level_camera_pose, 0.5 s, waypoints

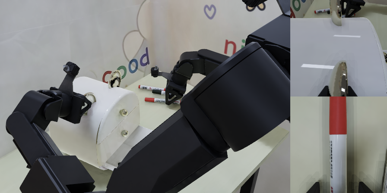R 89 796 1122, -34 94 5, 15 0 99, 37. L -158 573 787, 46 50 74, 85 -1 -53, 17. Camera 814, 0 57 82, 100 0 0
R522699531466594505515500599037 L461643447546550574585499447017

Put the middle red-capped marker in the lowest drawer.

R522702530467594504514500599005 L460643447547550573584499446006
